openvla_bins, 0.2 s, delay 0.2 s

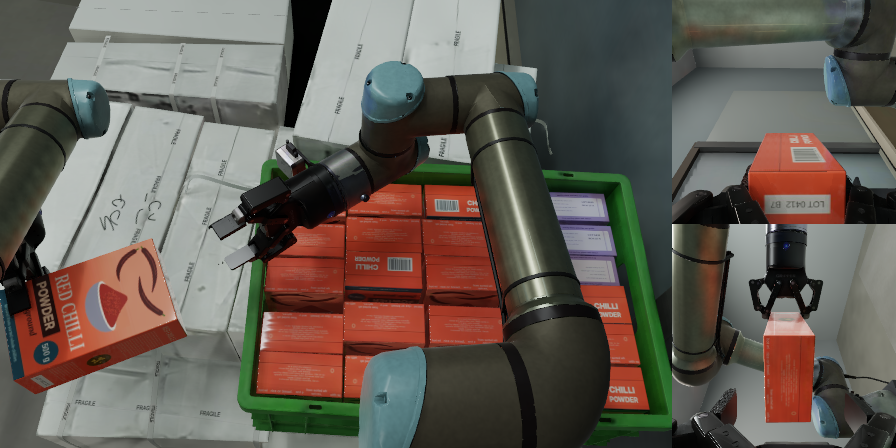R -149 34 807, -82 50 -28, 1 49 87, 87. L -376 113 763, 40 80 -45, 0 49 87, 59. Camera 1061, 0 -49 -87

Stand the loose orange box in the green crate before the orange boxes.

92 151 115 128 127 127 255 128 128 128 128 128 128 55
